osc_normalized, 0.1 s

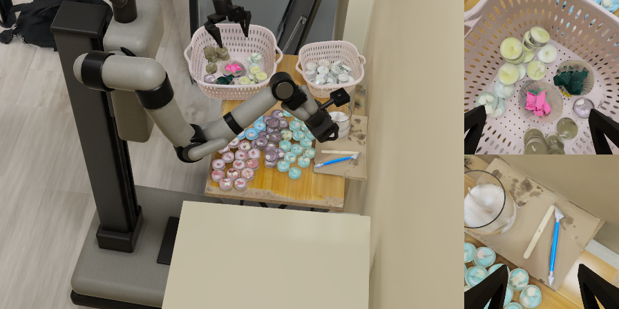R 578 20 145, 46 32 -82, 59 -81 1, 60. L 247 325 157, 35 -37 -86, -75 -67 -1, 89. Base. Camera 560 -1401 1782, -11 61 -78, 98 18 0

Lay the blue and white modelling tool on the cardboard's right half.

[-0.052, -0.002, 0.075, 0.026, -0.044, 0.046, -0.43, 0.000, 0.000, 0.000, 0.000, 0.000, 0.000, -1.00, 0.000, 0.000, 0.000]
